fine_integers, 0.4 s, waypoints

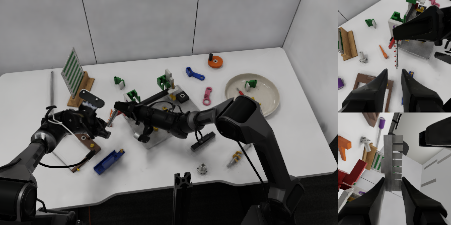R 360 132 147, 50 86 -11, -34 32 88, 28. L 294 196 161, 50 -32 -81, -61 -79 -6, 22. Camera -291 43 1039, 57 -6 -82, -10 -99 0
36011,13247,14695,518,19593,15375,2772,29435,19576,16135,26953,-9507,9073,2211

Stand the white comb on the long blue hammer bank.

36100,13165,14595,636,19396,15515,36,29432,19571,16096,26947,-9575,9102,2292
